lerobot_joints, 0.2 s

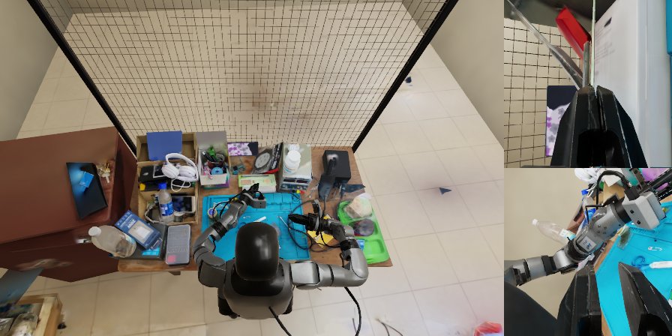R joints -11 -69 11 -1 93 40 63, 228 -132 152, 24 97 -1, 55 -14 -82, 17. L joints -44 28 -45 8 38 17 -11, 406 -3 62, 81 -51 -29, -35 -2 -94, 1. Camera -120 36 1118, 50 -1 -86, 1 -100 2
{"right_j1.pos": -10.7, "right_j2.pos": -69.3, "right_j3.pos": 10.9, "right_j4.pos": -0.7, "right_j5.pos": 93.4, "right_j6.pos": 40.4, "right_j7.pos": 62.5, "right_grip.pos": 21, "left_j1.pos": -44.1, "left_j2.pos": 28.5, "left_j3.pos": -44.9, "left_j4.pos": 8.2, "left_j5.pos": 38.1, "left_j6.pos": 16.6, "left_j7.pos": -11.1, "left_grip.pos": 1}

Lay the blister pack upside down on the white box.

{"right_j1.pos": -10.7, "right_j2.pos": -69.3, "right_j3.pos": 10.9, "right_j4.pos": -0.7, "right_j5.pos": 93.4, "right_j6.pos": 40.4, "right_j7.pos": 62.5, "right_grip.pos": 23, "left_j1.pos": -43.8, "left_j2.pos": 28.2, "left_j3.pos": -44.8, "left_j4.pos": 7.8, "left_j5.pos": 38.3, "left_j6.pos": 17.3, "left_j7.pos": -11.6, "left_grip.pos": 45}
